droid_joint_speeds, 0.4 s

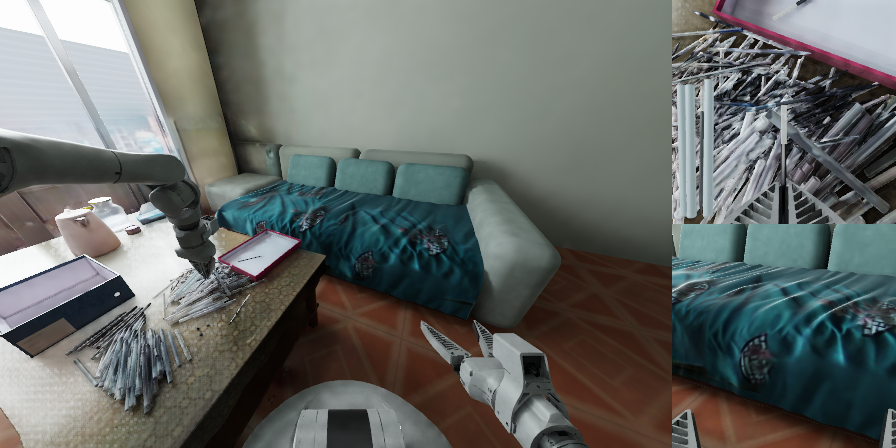R joints -128 4 7 -162 4 -16 6, 333 -257 134, 93 0 -37, 0 -100 0, 119. L joints -72 55 141 -77 -122 62 21, 554 484 103, 19 21 -96, -7 -97 -23, 2. Base. Camera 37 23 593, 87 0 -49, 0 -100 -1

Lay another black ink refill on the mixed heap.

[0.00, 0.00, 0.00, 0.00, 0.00, 0.00, 0.00, 0.01, 0.16, -0.16, 0.00, 0.41, 0.11, 0.01, -0.15, 1.00, 0.000, 0.000, 0.000]
